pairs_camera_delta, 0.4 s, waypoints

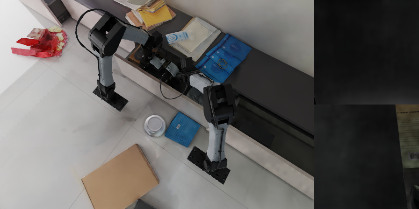R 81 -170 925, -51 -12 85, 58 -78 24, 88. L -45 -249 952, 6 36 93, -57 78 -27, 87. Camera 959, 0 -31 -95

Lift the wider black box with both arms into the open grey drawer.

R: position x=+2 y=-4 z=-28 rotation rx=-2.4 ry=-1.0 rz=-0.6 grip=+1 | L: position x=+2 y=-7 z=-25 rotation rx=-0.9 ry=+0.1 rz=-0.3 grip=+1
